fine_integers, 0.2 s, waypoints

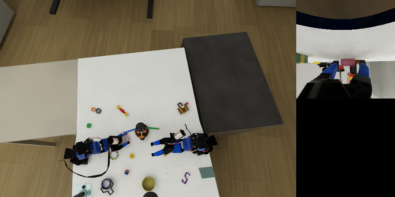R 1 -61 109, 3 100 2, 86 -2 -50, 46. L 57 81 14, 19 -84 -51, 98 20 2, 43. Camera -25 -43 894, 33 -1 -94, -8 -100 -1
129,-6104,10868,-14105,-7821,-8446,4648,5719,8087,1423,14044,16986,-7763,4267

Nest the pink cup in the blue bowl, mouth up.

95,-6027,10786,-14122,-7898,-8340,4742,5919,8072,623,14030,16969,-7775,4342
